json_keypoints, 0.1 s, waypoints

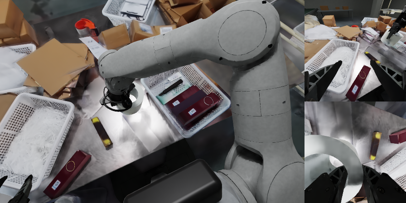R 410 36 182, 7 16 -99, -20 97 14, 27. L 256 407 283, 76 -31 -57, -37 -93 1, 82. Camera 117 6 808, 36 -16 -92, -41 -91 0
{"right": {"points": [402.4, 16.9, 300.2, 415.1, 13.0, 178.6, 405.6, 58.8, 185.3]}, "left": {"points": [164.4, 444.0, 351.4, 236.6, 359.3, 283.4, 274.6, 454.1, 282.4]}}

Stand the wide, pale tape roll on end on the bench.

{"right": {"points": [340.7, 63.5, 255.8, 349.0, 70.8, 135.9, 344.5, 90.1, 138.4]}}
